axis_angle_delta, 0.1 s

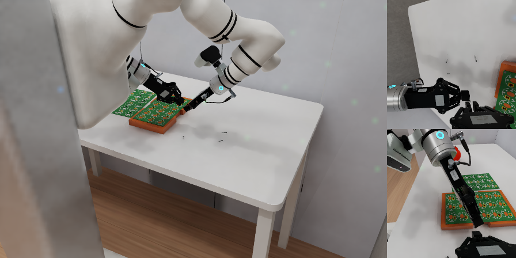R 337 -104 72, 0 71 -71, 100 -1 0, 1. L 340 -77 90, 42 -64 -64, 0 71 -71, 10. Camera -561 -571 642, 75 37 -54, 44 -90 0

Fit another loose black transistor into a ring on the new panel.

right gripper: 0.0
left position: -0.1 -0.6 -0.5; rotation: -0.65 -0.50 -0.57 0.2; gripper: 1.0
